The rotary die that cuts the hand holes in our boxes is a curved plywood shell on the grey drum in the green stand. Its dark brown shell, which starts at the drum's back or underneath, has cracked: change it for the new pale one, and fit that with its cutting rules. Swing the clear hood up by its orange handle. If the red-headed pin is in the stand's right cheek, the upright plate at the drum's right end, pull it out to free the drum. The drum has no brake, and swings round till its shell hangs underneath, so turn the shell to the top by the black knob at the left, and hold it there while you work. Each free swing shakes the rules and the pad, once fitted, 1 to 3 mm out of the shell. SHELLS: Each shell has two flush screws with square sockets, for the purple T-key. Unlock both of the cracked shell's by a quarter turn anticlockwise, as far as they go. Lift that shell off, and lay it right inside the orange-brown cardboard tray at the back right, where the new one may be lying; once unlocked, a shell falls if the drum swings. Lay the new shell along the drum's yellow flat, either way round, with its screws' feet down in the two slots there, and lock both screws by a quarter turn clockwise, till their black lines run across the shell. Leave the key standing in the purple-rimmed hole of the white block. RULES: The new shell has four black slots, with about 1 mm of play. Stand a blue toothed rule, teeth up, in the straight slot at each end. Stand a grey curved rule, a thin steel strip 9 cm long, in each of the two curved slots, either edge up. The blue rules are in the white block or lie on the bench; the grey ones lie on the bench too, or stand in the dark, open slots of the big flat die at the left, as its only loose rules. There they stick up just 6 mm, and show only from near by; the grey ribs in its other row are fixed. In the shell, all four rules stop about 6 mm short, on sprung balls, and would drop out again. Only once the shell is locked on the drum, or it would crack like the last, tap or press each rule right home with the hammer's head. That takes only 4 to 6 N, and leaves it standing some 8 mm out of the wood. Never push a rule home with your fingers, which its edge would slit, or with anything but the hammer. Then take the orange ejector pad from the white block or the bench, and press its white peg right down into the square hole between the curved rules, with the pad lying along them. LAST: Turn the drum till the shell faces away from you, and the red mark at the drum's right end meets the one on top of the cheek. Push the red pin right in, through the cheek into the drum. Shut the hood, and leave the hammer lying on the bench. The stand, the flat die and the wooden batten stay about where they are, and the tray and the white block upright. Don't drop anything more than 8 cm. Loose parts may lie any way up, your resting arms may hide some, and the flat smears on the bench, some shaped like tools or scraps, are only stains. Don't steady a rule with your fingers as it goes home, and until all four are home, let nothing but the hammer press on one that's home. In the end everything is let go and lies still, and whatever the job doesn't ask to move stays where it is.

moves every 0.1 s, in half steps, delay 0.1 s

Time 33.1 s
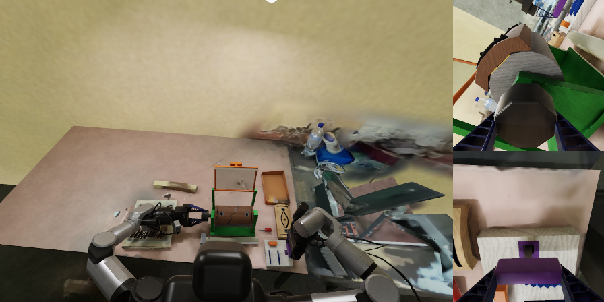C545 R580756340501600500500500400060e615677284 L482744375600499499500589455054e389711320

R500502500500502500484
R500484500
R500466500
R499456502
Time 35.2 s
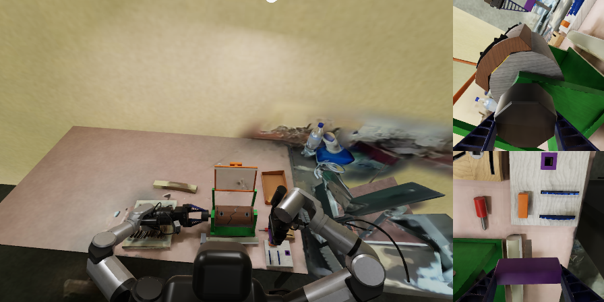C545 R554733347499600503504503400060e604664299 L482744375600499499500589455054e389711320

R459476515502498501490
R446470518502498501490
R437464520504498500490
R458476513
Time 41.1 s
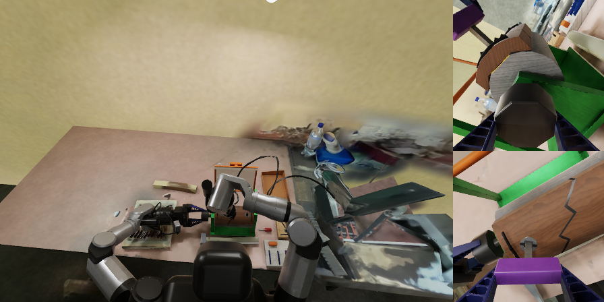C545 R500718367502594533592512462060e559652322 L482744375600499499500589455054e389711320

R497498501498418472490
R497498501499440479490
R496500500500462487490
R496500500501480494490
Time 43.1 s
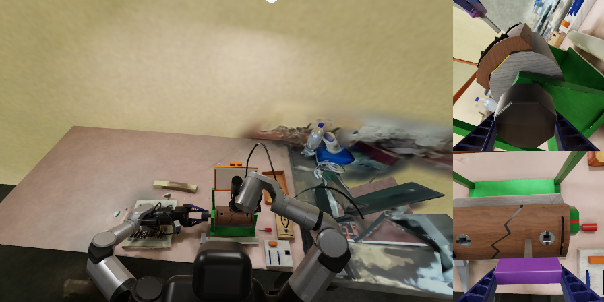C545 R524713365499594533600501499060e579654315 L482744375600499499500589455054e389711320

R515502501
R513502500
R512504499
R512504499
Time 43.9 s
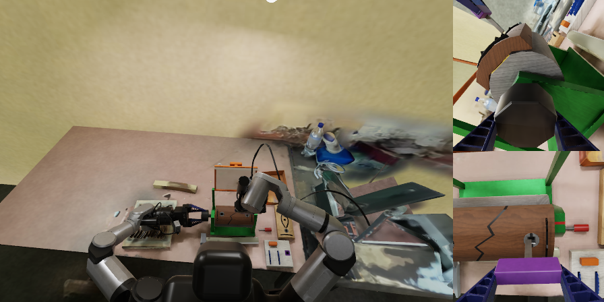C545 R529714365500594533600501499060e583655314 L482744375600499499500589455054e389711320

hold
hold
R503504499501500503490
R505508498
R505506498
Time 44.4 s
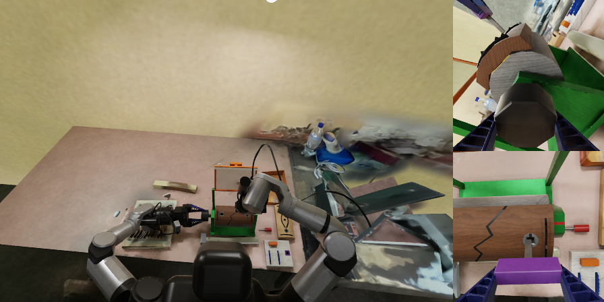C545 R530715365499594533600502499060e584655313 L482744375600499499500589455054e389711320

R503508499
R501510503
R501512503
R499506502
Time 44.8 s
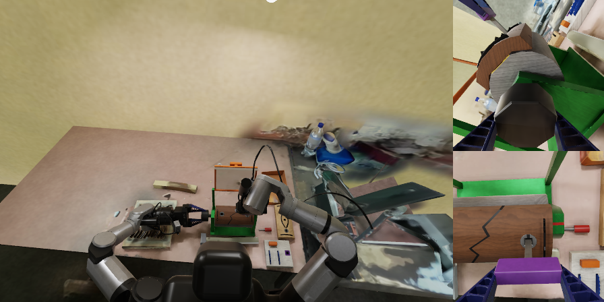C545 R530717366498594533600502499060e585656313 L482744375600499499500589455054e389711320

R499506502
R499506502
R500506500
hold
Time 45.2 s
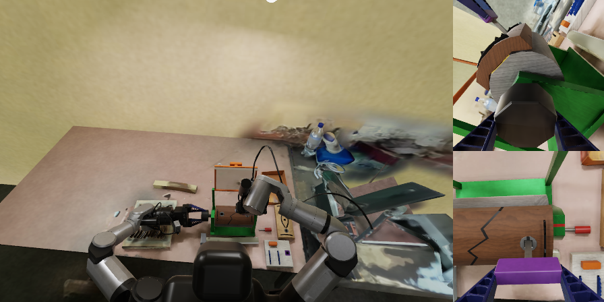C545 R530718366498594533600502499060e585656313 L482744375600499499500589455054e389711320

hold
hold
R500500500502466487490
R500500500502430474490
R498500499502418470490
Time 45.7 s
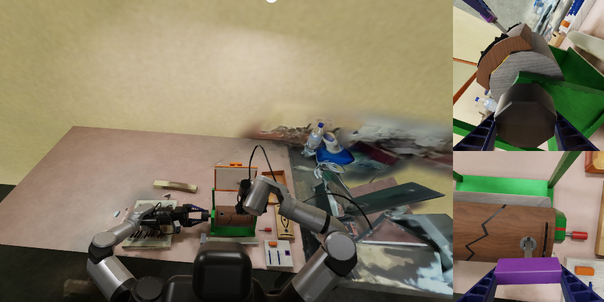C545 R530718366498594534599496517060e585657314 L482744375600499499500589455054e389711320

R500500500501418471490
R500500500501420471490
R500500500502420470490
R498500499502418470490
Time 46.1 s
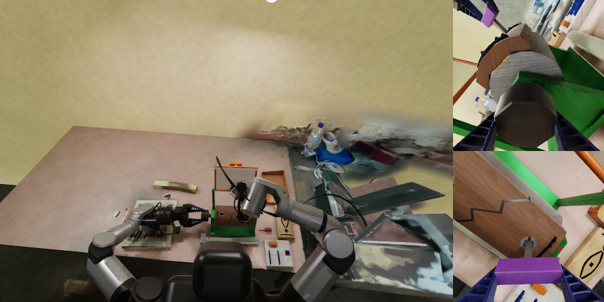C545 R530718366498594533568476570060e585657315 L482744375600499499500589455054e389711320

R500500500501418471490
R500500500501418471490
R498500499501418471490
R498500499500440478490
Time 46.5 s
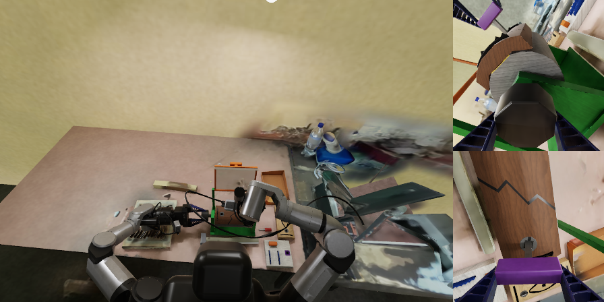C545 R530718366499594533509467594060e585658316 L482744375600499499500589455054e389711320

R496500498501462485490e499490493
R496500498501480494490e498490490
hold
R496500498499514506490
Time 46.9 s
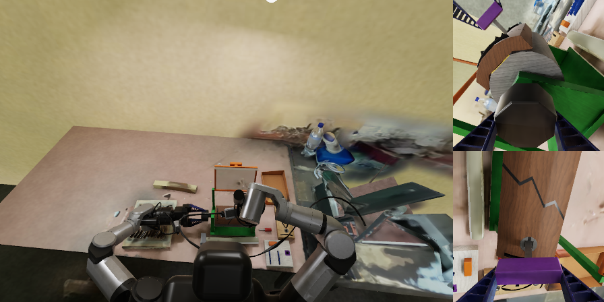C545 R530718366499594534483467593060e585658315 L482744375600499499500589455054e389711320

R496500498499530511490
R496484494499520506490
R497468487
R497474492
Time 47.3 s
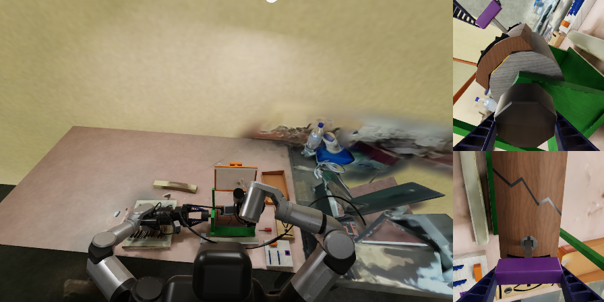C545 R530716365499594533497467594060e584657315 L482744375600499499500589455054e389711320

R498490499
hold
hold
R526502484494500499490
R552506468488500501490
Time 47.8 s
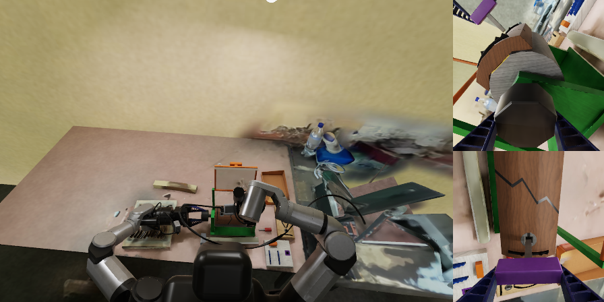C545 R531714364499595532497468595060e585657314 L482744375600499499500589455054e389711320

R561510463486502502490
R559518467487502500490
R562524470488502501490
R562526470488502501490
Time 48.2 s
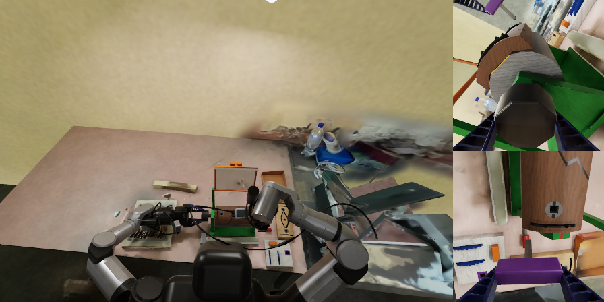C545 R542717358499597524498476597060e593659309 L482744375600499499500589455054e389711320

R559530471489502499490e537514462
R559534471489502499490e534514463
R558532473489502499490
R555536474488502501490
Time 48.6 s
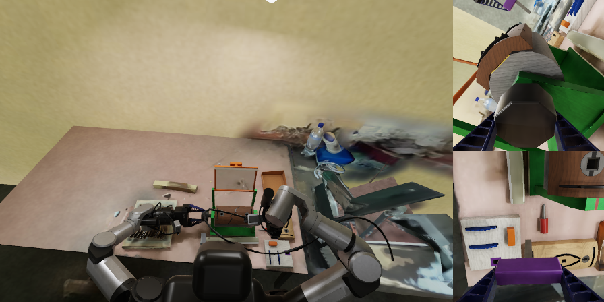C545 R555723352499599516499484599060e602663301 L482744375600499499500589455054e389711320

R556540472488502501490
R555540474489502499490
R553542475489502499490
R553544475488502501490
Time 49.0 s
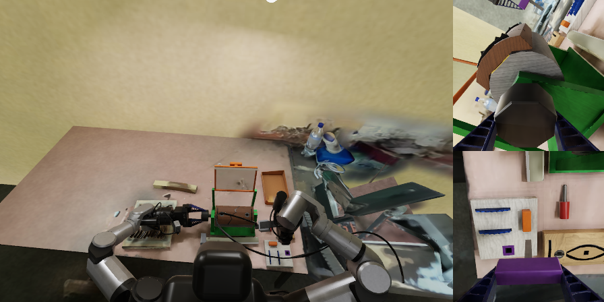C545 R566731347499600509500491600060e608668295 L482744375600499499500589455054e389711320

R552544477488504501490
R546544480491504500490
R535540484493502501490
R527534487493500501490
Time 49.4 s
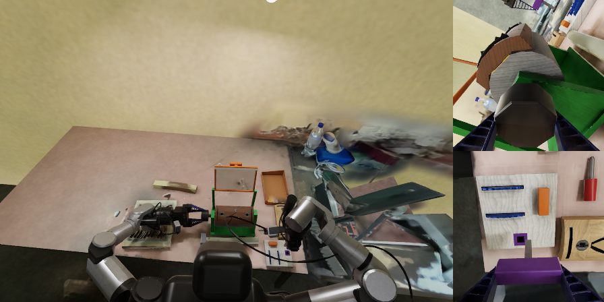C545 R576740343499600502501498600060e611673290 L482744375600499499500589455054e389711320

R522526491
R517522493
R514518494497502501490
R509510496
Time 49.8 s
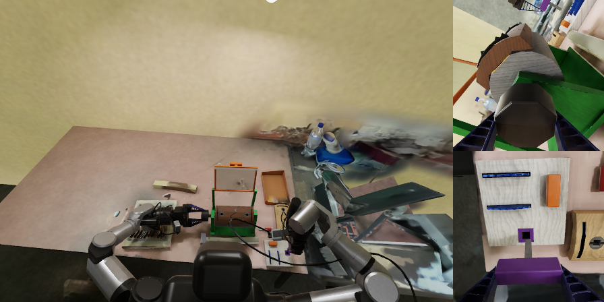C545 R580745341499600499501501600060e613674288 L482744375600499499500589455054e389711320

R503508499
R500510500
R501514498
R501512498
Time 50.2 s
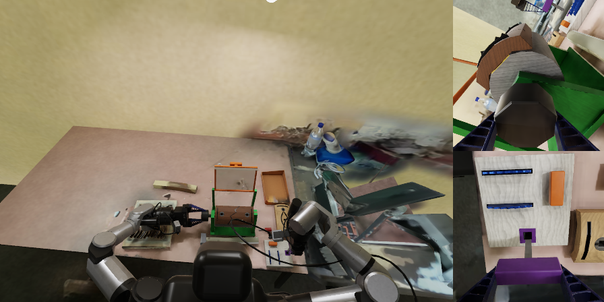C545 R580747341498600499502501600060e613675287 L482744375600499499500589455054e389711320

R501512498
R500512500
R500508500
hold
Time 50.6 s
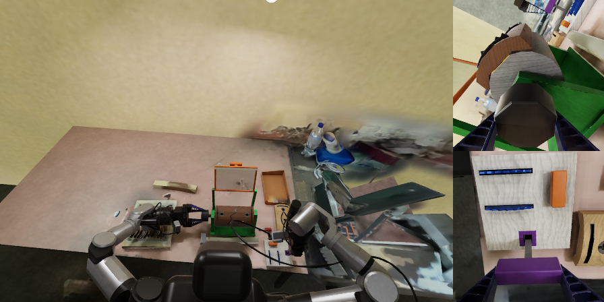C545 R581749340498600499502501600060e613675287 L482744375600499499500589455054e389711320

hold
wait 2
R500506500
R499512497499500497490
R499516497
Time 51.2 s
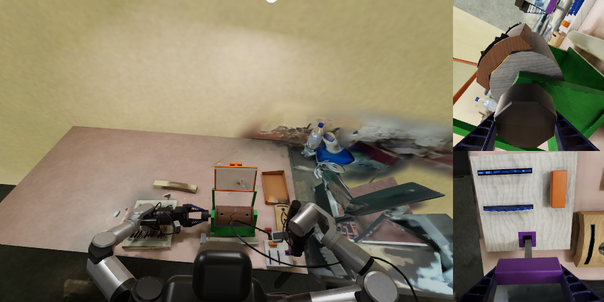C545 R581750341499600499502501600060e613675287 L482744375600499499500589455054e389711320

R498518499
R501510498
R501508498
R500510500
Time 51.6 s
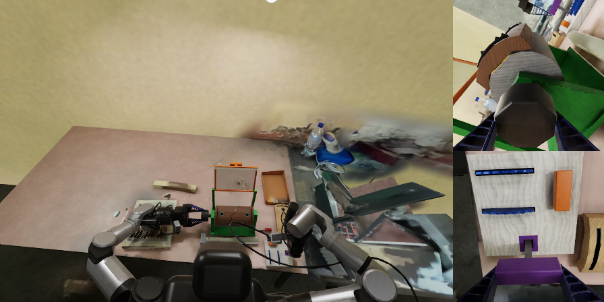C545 R580753340499600498502502600060e613675288 L482744375600499499500589455054e389711320

R500512500
R500512500
R500512500
R501510498
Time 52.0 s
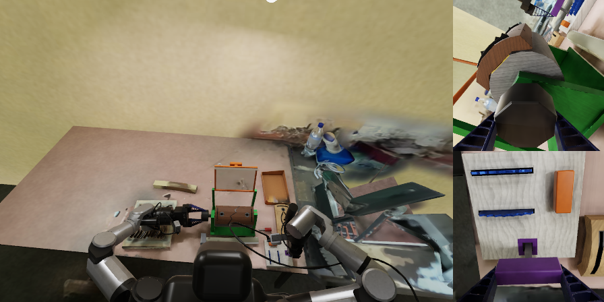C545 R580755340499600498502502600060e613676288 L482744375600499499500589455054e389711320

R501506498
hold
hold
hold
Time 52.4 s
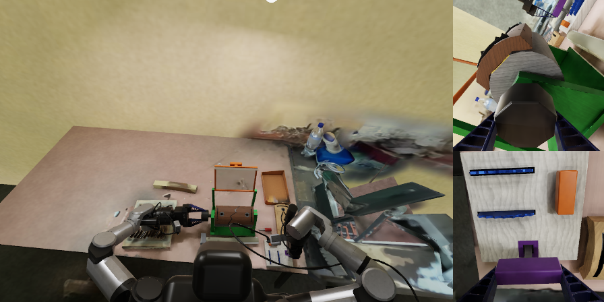C545 R581756340500600498502502600060e613676289 L482744375600499499500589455054e389711320

R500500500500502500514
R500500500500502500514
R500500500500500500511
hold
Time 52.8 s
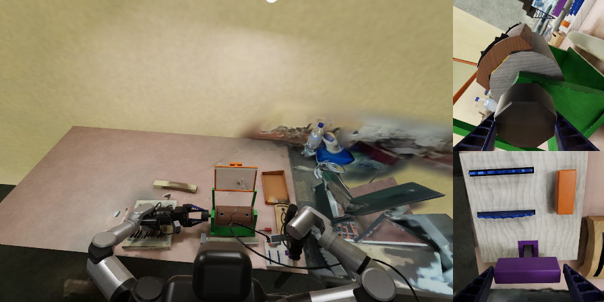C545 R581756340500600498503502600071e613676289 L482744375600499499500589455054e389711320

hold
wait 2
R500484500
R500470500
R500460504
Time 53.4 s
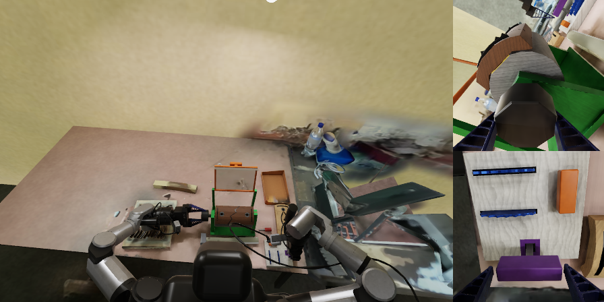C545 R581755340500600498503502600072e613676288 L482744375600499499500589455054e389711320

R501460503
R499476502
R499492502
hold
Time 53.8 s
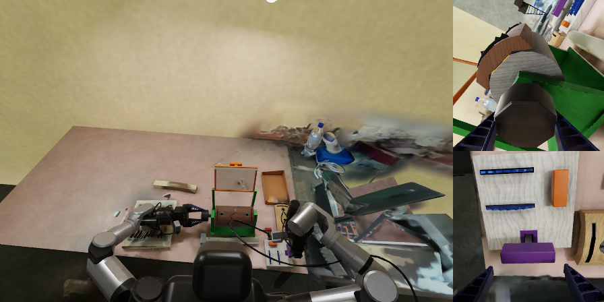C545 R581749340500600498503502600072e613675288 L482744375600499499500589455054e389711320

hold
R472488511507502508500
R445480522514504516500
R443478525516502517500
R446474523515502514507
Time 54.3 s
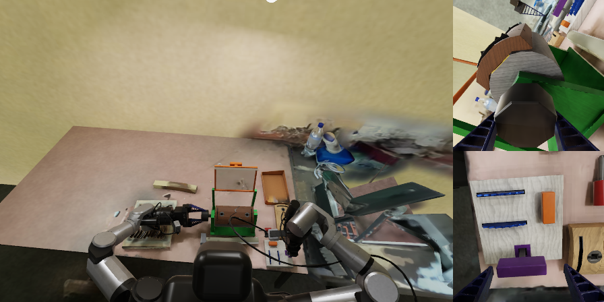C545 R574747343493600504504496600072e613675288 L482744375600499499500589455054e389711320

R443468525516502512507
R443468525514500512500
R432460529518498513507
R422450535522498513506
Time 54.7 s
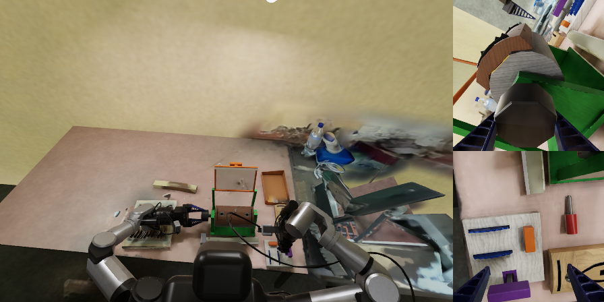C545 R562740348483597515507486599080e612673288 L482744375600499499500589455054e389711320

R417446537524494514512
R418446535522492515509
R427452531518492513511
R435460528516490512507
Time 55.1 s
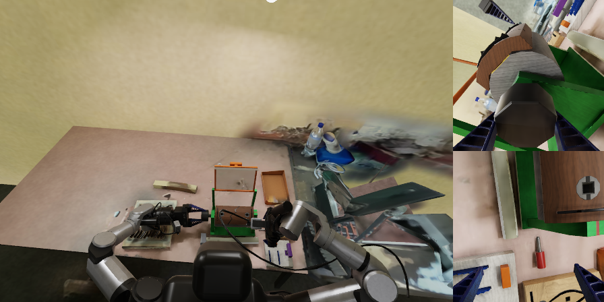C545 R546730355472592529506471596093e610670291 L482744375600499499500589455054e389711320

R443466525512492512500
R441470524509492513505
R437472524506490514500
R440476522505490513500
